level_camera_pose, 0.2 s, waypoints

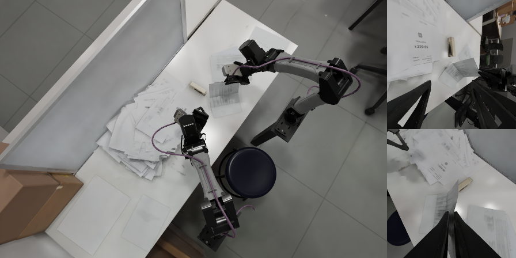R 156 1017 443, -67 72 -18, -25 2 97, 8. L 14 1003 277, 13 65 75, 41 -72 56, 71. Camera 1166, 0 98 21, 100 0 0
R539754361433572482475502597008 L504751319513565575541428556071

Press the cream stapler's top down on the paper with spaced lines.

R541744366434572481474502597000 L501744311510563577539426555086
